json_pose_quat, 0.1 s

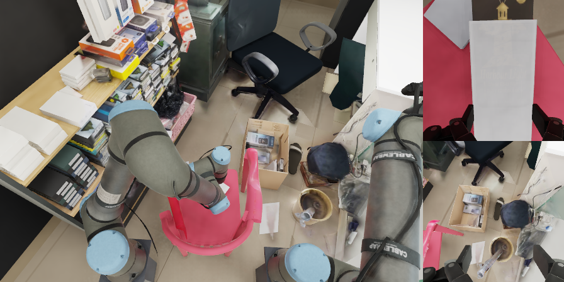R 372 -533 823, 47 -1 -88, -1 -100 1, 87. L 366 -23 302, 1 4 -100, 84 -53 -2, 82. Camera -112 6 1399, 57 0 -82, 5 -100 3
{"right": {"position": [0.372, -0.533, 0.823], "rotation": [0.005, 0.970, -0.003, 0.244], "gripper": 0.087}, "left": {"position": [0.366, -0.023, 0.302], "rotation": [0.017, -0.876, -0.482, -0.015], "gripper": 0.082}}

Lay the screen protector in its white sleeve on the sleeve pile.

{"left": {"position": [0.382, -0.010, 0.299], "rotation": [0.022, -0.793, -0.608, -0.015], "gripper": 0.072}}
